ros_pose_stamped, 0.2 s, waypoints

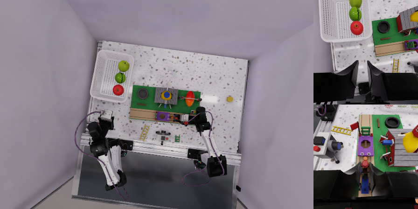R 246 -82 102, -3 94 -35, 100 4 1, 19. L 205 338 238, 75 -9 -65, -12 -99 -1, 26. Camera 274 52 1429, 4 1 -100, 13 -99 -1
right_pose: {position: {x: 0.2460, y: -0.0820, z: 0.1024}, orientation: {x: -0.570, y: -0.593, z: -0.398, w: 0.408}}
right_gripper: {position: 0.0194}
left_pose: {position: {x: 0.2051, y: 0.3379, z: 0.2379}, orientation: {x: 0.907, y: -0.057, z: 0.416, w: 0.023}}
left_gripper: {position: 0.0255}

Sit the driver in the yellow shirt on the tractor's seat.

right_pose: {position: {x: 0.2470, y: -0.0827, z: 0.1004}, orientation: {x: -0.575, y: -0.593, z: -0.393, w: 0.405}}
right_gripper: {position: 0.0067}
left_pose: {position: {x: 0.2049, y: 0.3380, z: 0.2377}, orientation: {x: 0.907, y: -0.056, z: 0.416, w: 0.023}}
left_gripper: {position: 0.0254}
